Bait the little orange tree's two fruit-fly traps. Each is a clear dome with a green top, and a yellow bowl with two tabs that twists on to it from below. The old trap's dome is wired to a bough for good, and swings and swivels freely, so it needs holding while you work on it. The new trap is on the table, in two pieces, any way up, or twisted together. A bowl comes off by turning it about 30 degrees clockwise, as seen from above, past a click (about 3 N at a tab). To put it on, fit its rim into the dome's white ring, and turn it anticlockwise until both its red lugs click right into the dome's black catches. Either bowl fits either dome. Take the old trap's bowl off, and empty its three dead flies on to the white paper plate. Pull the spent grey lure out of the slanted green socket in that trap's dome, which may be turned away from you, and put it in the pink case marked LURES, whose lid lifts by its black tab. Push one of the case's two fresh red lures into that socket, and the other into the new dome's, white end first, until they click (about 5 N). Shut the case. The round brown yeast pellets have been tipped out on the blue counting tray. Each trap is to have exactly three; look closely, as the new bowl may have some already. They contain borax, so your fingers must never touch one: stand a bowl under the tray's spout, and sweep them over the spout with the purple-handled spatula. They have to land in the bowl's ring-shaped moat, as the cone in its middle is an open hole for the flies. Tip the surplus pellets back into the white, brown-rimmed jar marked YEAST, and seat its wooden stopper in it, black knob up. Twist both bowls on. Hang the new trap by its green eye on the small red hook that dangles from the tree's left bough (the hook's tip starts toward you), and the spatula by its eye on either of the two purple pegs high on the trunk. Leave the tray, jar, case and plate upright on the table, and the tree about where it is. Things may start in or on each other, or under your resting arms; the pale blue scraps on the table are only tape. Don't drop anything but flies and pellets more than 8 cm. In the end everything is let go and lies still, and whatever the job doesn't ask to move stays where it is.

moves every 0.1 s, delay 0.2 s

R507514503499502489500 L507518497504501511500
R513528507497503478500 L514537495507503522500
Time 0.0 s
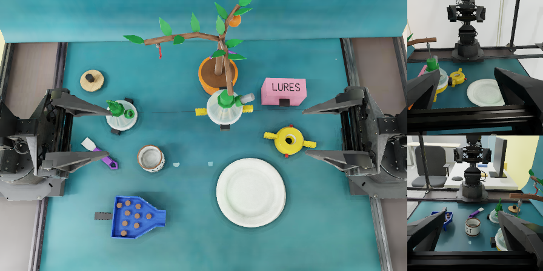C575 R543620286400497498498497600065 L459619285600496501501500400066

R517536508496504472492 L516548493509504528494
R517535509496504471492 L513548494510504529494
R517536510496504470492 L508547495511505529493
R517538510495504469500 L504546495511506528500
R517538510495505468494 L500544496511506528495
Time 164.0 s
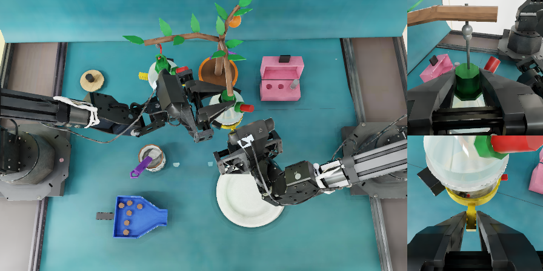C575 R519675302474561574593497535012 L515646314595508532532499405025

R496499498
R496496499
R496495498
R497495499501499503490
R496495498501499503490
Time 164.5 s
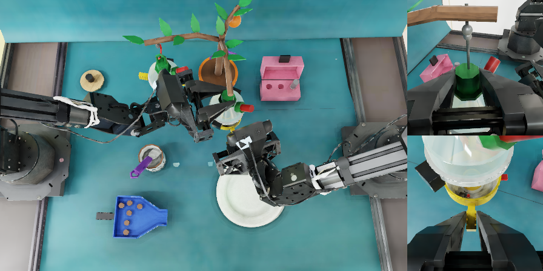C575 R519677302474561575593497536012 L515646314595508532532499405025

R497496498
R498496499
R499497500
R499497501
R500498501
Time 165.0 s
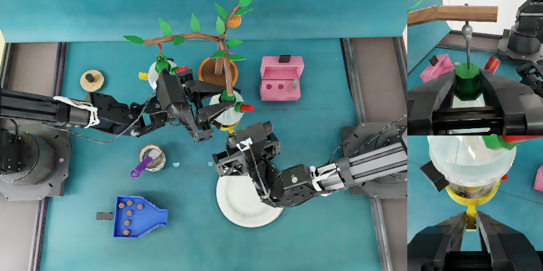C575 R518676301472560575593498537012 L515646314595508532532499405025

R499498500
hold
hold
hold
R499498500
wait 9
R509501485499488501490 L500500499500500500527
R519503470499475501490 L499501499500500500527
R526507459500466501490 L499502499500500500522
R528511456501464500490 L500506497500500501505
R530513458501464499490 L488507493
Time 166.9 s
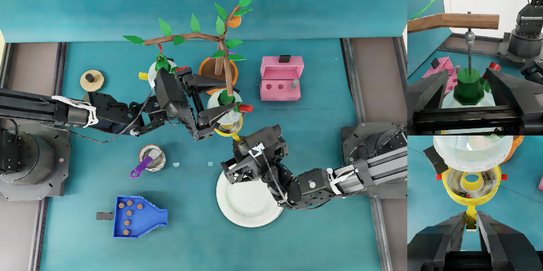C575 R522675293454559566583502556012 L515643314594505532532499405049

R531514459502465498490 L477506489
R532515459502465499490 L472509484500502503500
R532516460502465499490 L472511483500502504500
R531515460501466499490 L480512485500502504500
R531516462501468499490 L486513487500502504500
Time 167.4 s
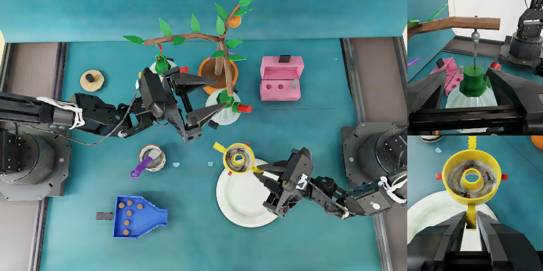C575 R534679274425557533542504591012 L507641313594503534534498406050

R521513468488487501490 L492515491499502505500
R511510474476505503490 L496515492500502505500
R503506482467519505490 L498515493500502505500
R500504486464524505490 L499516492500502505500
R495500487463526507490 L499516492500502504500
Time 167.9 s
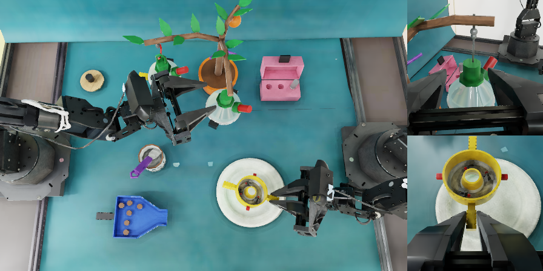C575 R541681260417555507531534589012 L503641312594503534534498406050

R493499489462526508490 L499515492500502504500
R492497491462525510490 L500513494500502504500
R492497493462524511490 L500510496500501503500
R493494496462523513490 L500508498
R495495499462521514490 L500506499
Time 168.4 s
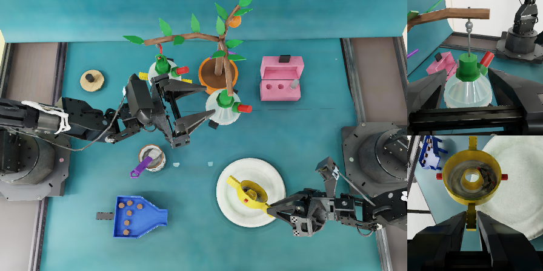C575 R537677254412547508547583529012 L503643310594506532532499405050

R497492502462519515490 L500502500
R498490505462517517490
R501478509462515518490
R503466512462513519490
R506464513461510520490
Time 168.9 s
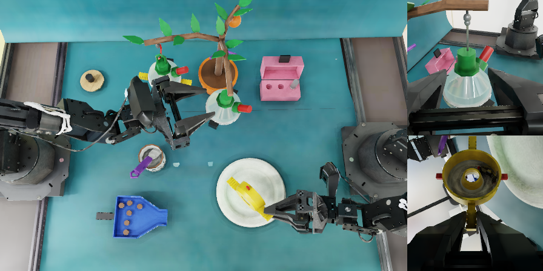C575 R534669254405528510520586453012 L503644310594507532532499405050

R508468515461508521490
R510485515464505521490 L500500501
R510499516467504520490
R508506511483501511490
R505508506498500503490
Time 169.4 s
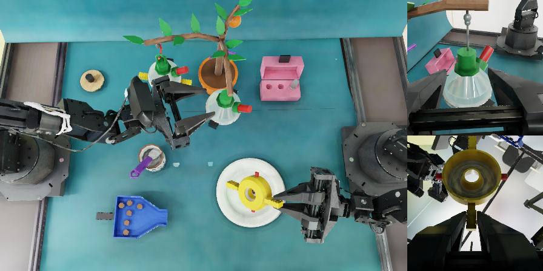C575 R536654259401501512489536407012 L503644310594507532532499405050

R503509504504500499490
R503509504504500498490
R503509504504501498490
R504510505504501497490
R502507503503500498490
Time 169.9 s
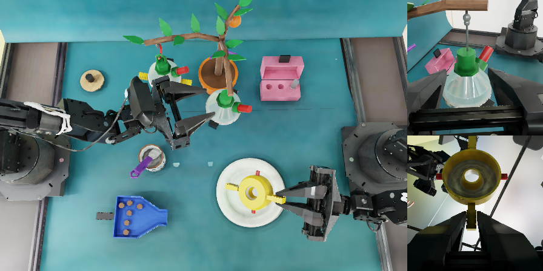C575 R537655260401497512488531406012 L503644310595507532532499405050

R502504501
R501502501
hold
hold
hold
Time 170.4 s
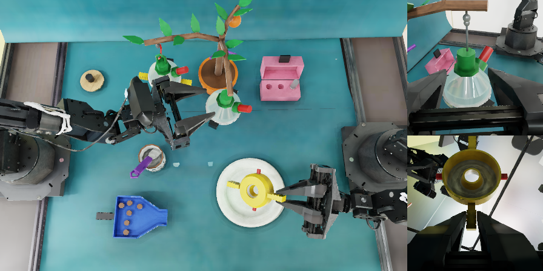C575 R538656261401499512488533406012 L503644310595507532532499405050

R497499495512500493490
R493497489525499486490
R492509485534496480490
R491522483538493478490
R493535484542490477490
R494542486543488477490
R496533490543486479490
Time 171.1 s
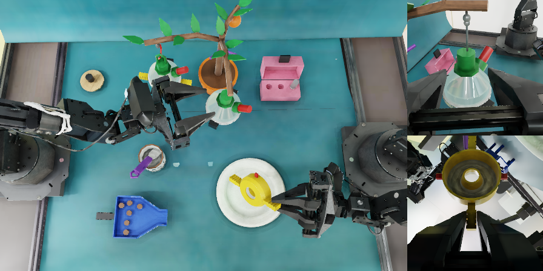C575 R536665256403522511511580441012 L503644310595507532532499405050

R498522491542483481490
R500514495542481483490
R502511498541480484490
R504509501541478485490
R506508504541476485490
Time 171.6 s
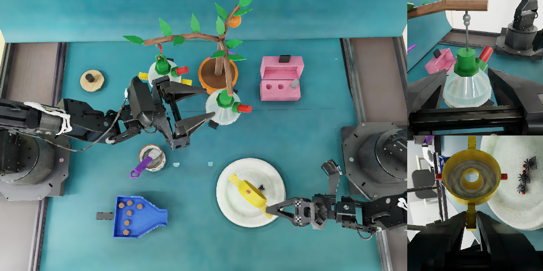C575 R538678255411544510545588517012 L503644310595507532532499405050

R506507508540474487490
R507506512540474488490
R507504515541472490490
R506503516541471491490
R498499509536474494490
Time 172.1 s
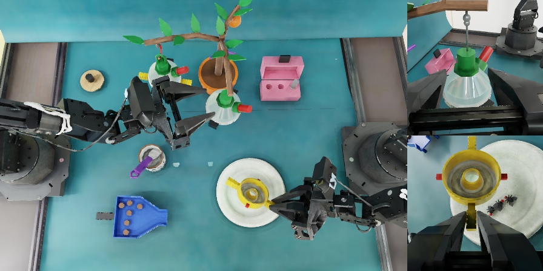C575 R541682259417556509536541584012 L503644310595507532532499405050

R491495501530477496490
R477491480516485497490
R464487462505493499490
R457484451499497500490
R455484447497498500490
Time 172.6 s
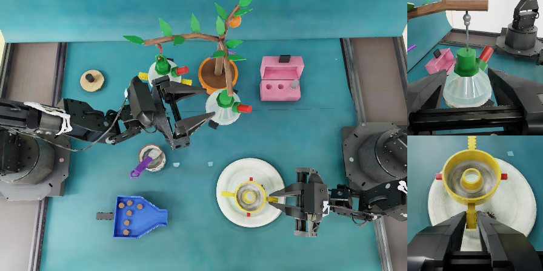C575 R537682258420559508509498600012 L503644310594507532532499405050

R454485450496498500490
R451487455496498501490
R447496470497498501490
R443503485497498501490
R444510498497498500490
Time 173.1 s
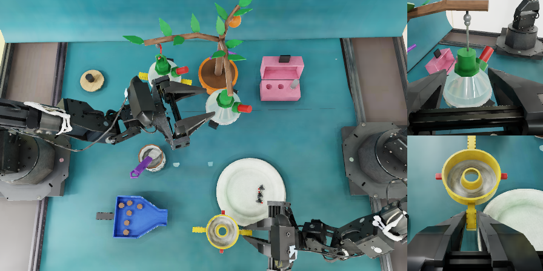C575 R519680239421561505504498600012 L503644310594507532532499405050

R449514502498498500490
R466517500498498499490
R479517496497499498490
R490514495497499498490
R493509496
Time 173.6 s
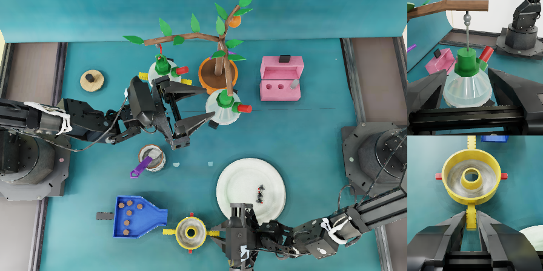C575 R504692240425566504502497600012 L503644310594507532532499405050

R494501497
R495499496
R496499497
R497499498
R497499498
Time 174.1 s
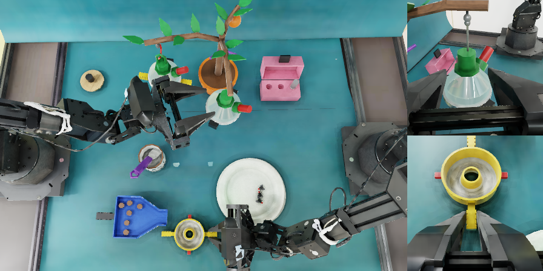C575 R503694239424565502501498600012 L503644310594507532532499405050

R496499498
R497498498
R497499497
R497499498
R497499497
R496498498
R497499498
R497499498
R497499497
R497499498
R497498497
R496498498
R497498498
R497499499
R497499498
R497499497
R497498498
R497499498
R492496504
R488493510498501499490
R485493515498501498490
R484493519
R486493516
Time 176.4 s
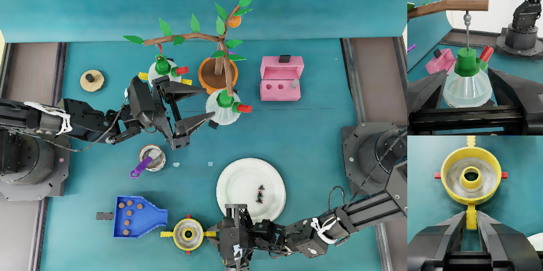C575 R502694240425567501499497600012 L503644310594507532532499405050

R488494514499502500490
R488493512
R488493511498501500490
R488493512
R489495512498502499490
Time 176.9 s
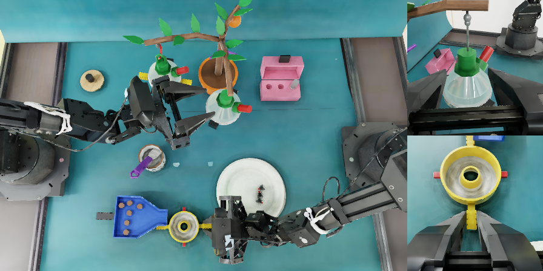C575 R499694245427568502500497600012 L503644310594507532532499405050

R490496511
R490497511
R491496509
R492496507
R493496506
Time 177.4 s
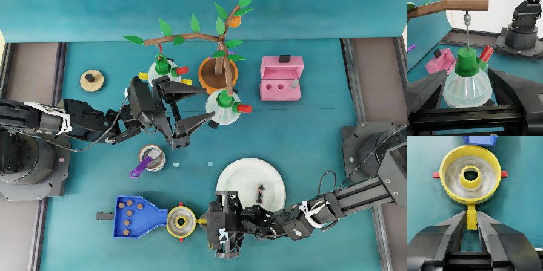C575 R497694248428569502499497600012 L503644310594507532532499405050

R493496505
R493496505
R494497505
R493496505
R495496504
R497497501
R498496498
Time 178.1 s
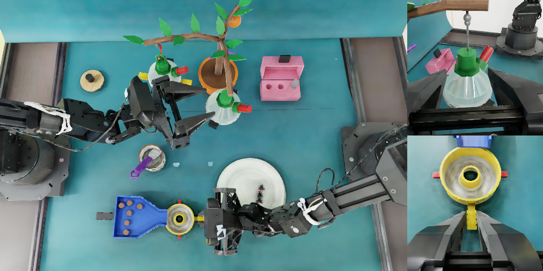C575 R496694250428569502501498600012 L503644310594507532532499405050

R499497497
R499497497
R498497498
R499498498
R499498498
R499498498
R499498498
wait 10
L502505476494508504500
L504511454488516509500
L501513438486521512500
L496513434486522514500
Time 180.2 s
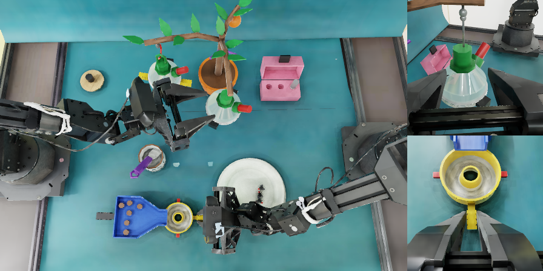C575 R496694250428569502502499600012 L504647304596514524525493403050

L487515438488519518496
L480518441490517521500
L470520449494513524500
L463522455497510527500
L454520472503501528500
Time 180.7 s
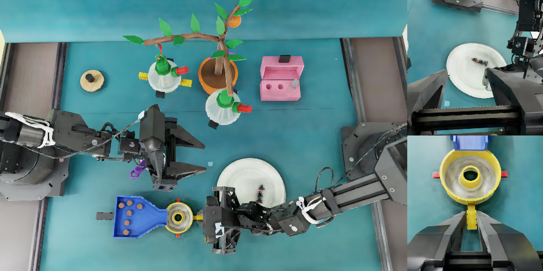C575 R496694250428569502502499600012 L498657276589544492503476403047

L450516488509495527500
L456500511516485518495
L463487526522480509495
L474471536522477498495
L481461539520476491500
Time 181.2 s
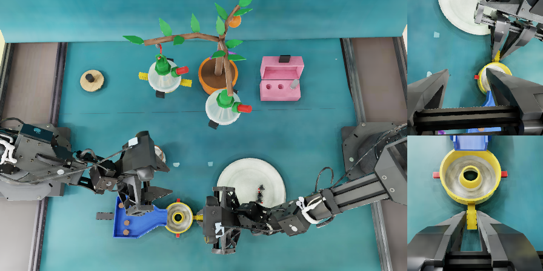C575 R496694250428569502502499600012 L478662272568573507523488404043

L487452537517477484500
L489448533514478480500
L490455523511481480500
L489464517508482482500
L488488503505484489500
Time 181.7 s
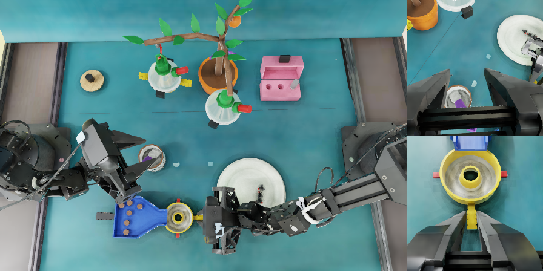C575 R496694250428569502502499600012 L471644286571552547556498417041

L486508493502484496500
L484531482499485503500
L482545477496485508500
L482549473494486509500
L482551473494486509500
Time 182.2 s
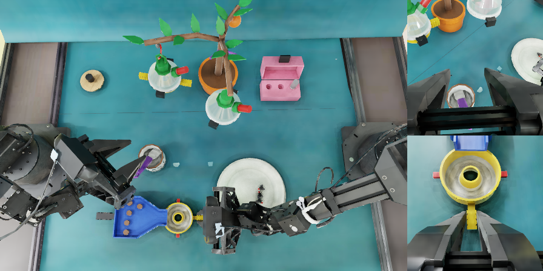C575 R496694250428569502502499600012 L464650282560550562574494433041

L484545476495487509500
L486539480496488508500
L490525487497491505500
L492516493498494503500
L497507497500497501500
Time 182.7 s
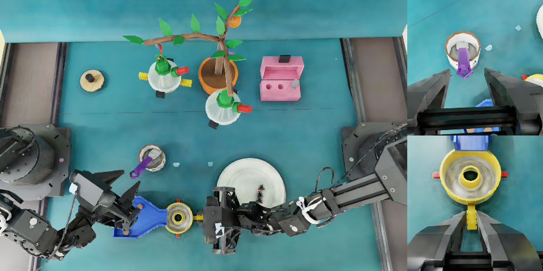C575 R496694250428569502502499600012 L457670272541563566585499448041

hold
L501498499
L501498500
L501498500
L501498500
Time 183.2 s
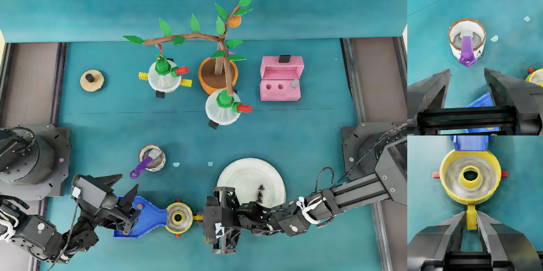C575 R496694250428569502502499600012 L456672271539564566586500450041

hold
L501498500
hold
hold
hold
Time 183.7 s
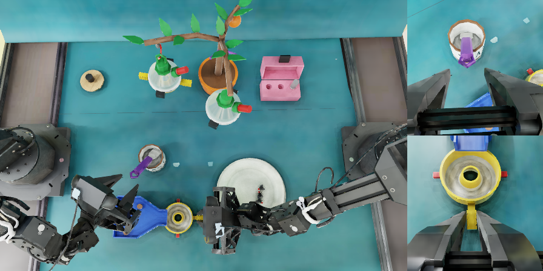C575 R496694250428569502502499600012 L456672271539563567587500450041

L504505508
L507510515
L505512519
L504512518
L503511516
L503510514
L502509513
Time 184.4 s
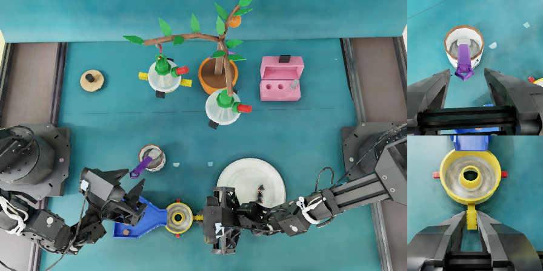C575 R496694250428569502502499600012 L459675275540563566586499449041

L500507510
L499507509
L499507509
L500507511
L499506508
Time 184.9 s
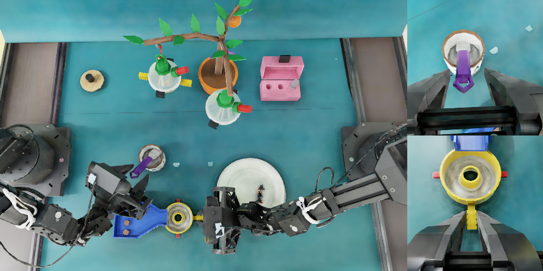C575 R496694250428569502502499600012 L461677278540563566586499449041

L498505506
L497503505
L496503505
L497503504501500502460
L499501502500500501460
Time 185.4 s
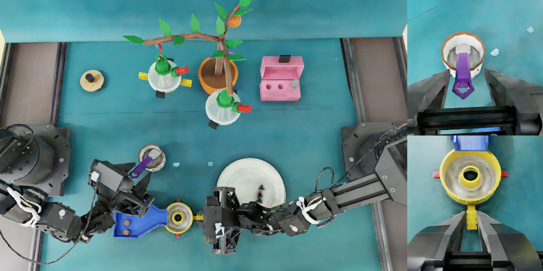C575 R496694250428569502502499600012 L462678279540563566586499449041

L499501502500500501475
L499500502500500500484
L500501501500500500484
L499501503501500501484
L499501502
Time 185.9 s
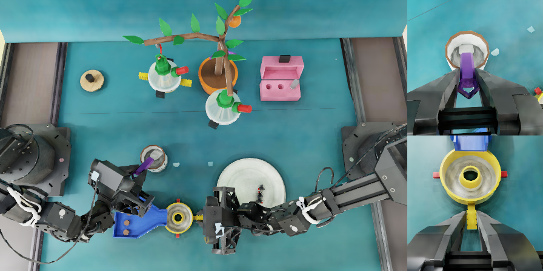C575 R496694250428569502502499600012 L462678279540563566586499449018

L498501502
L499501502
L499501502
L499501502
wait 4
L498484494499499499490
L497468489498500498490
L497456483498500497490
L496454480498501497490
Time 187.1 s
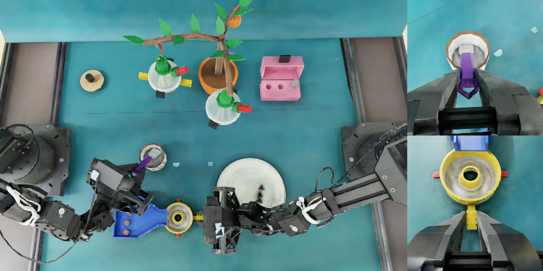C575 R496694250428569502502499600012 L460675280538563568587501450018

L494461477496505501490
L493469475493510505490
L492479470489516510490
L491486466487521513490
L491490463485523514490
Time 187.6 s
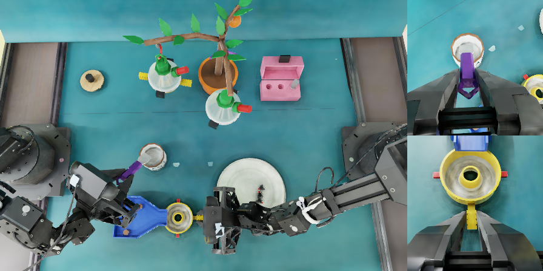C575 R496694250428569502502499600012 L456661272540570560580505441018

L490492462485524515490
L491491462484523515490
L491490462484523515490
L491490462484523515490
L491490463484522515490
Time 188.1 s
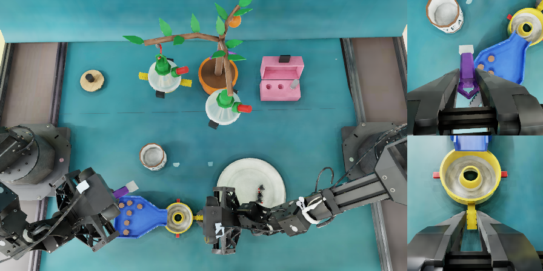C575 R496694250428569502502499600012 L450660258533589531550511414018

L492492463484521514490
L492495465485520514490
L496504475490513509490
L499514485494505504490
L502510491497501501490
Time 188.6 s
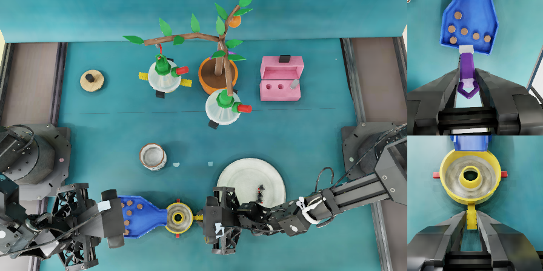C575 R496694250428569502502499600012 L444661246516599505518503402018

L501505495
L502500496
L502499496
L502499496
L502499496
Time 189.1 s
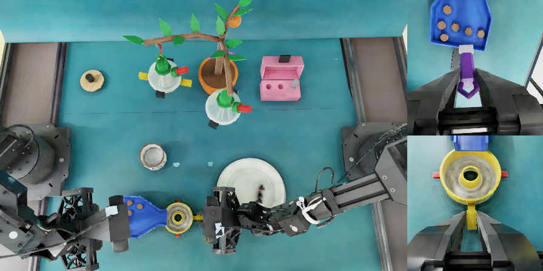C575 R496694250428569502502499600012 L444664245514599504517501401018

L502498496
L502498497
L501499498
L502498498
L501498498
L501498498
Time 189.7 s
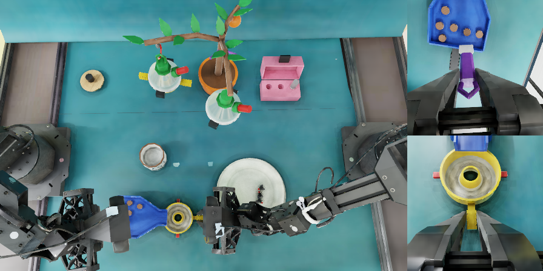C575 R496694250428569502502499600012 L445664245514599503517501401018

hold
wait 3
L500503500499501498490
L500506501499501496490
L499511501500501497490
L498513502
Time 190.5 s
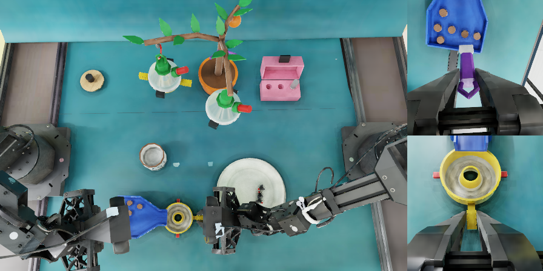C575 R496694250428569502502499600012 L446664244517599502516499401018

L498510502
L497507503
L506504504
L515502505
L522500505500498500490
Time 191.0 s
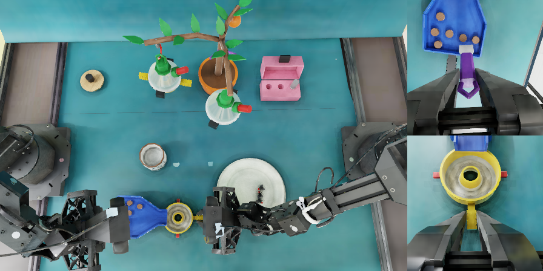C575 R496694250428569502502499600012 L446667244518598502515499401018

L525499506
L525500506
L525500506
L524500506500501500490
L524499506500503500490
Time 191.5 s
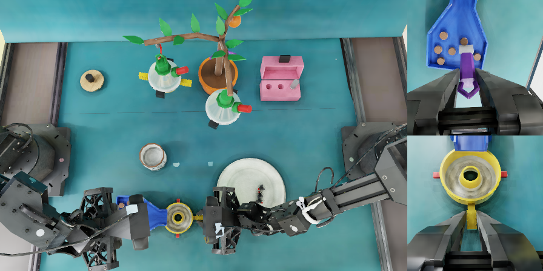C575 R496694250428569502502499600012 L455667246518598502516499401018

L522499506499504499490
L520499506499504499490
L519498505499506499490
L518498505500509499490
L518499505500509499490
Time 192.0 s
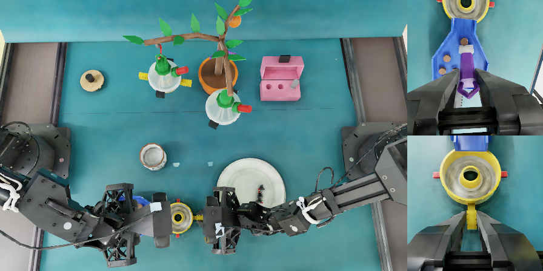C575 R496694250428569502502499600012 L464667247518598501508499400018

L518498504500509499490
L516498503499505500490
L516497502
L514498502
L513498501
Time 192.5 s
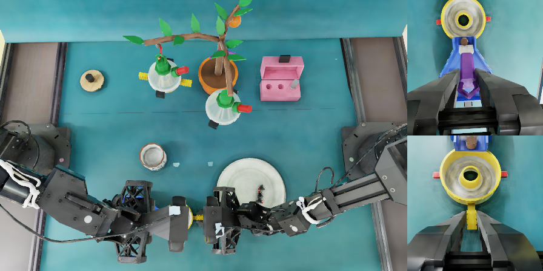C575 R496694250428569502502499600012 L471667248518598499496499400018

L508499502
L505498502
L502487502
L501476502
L490474502
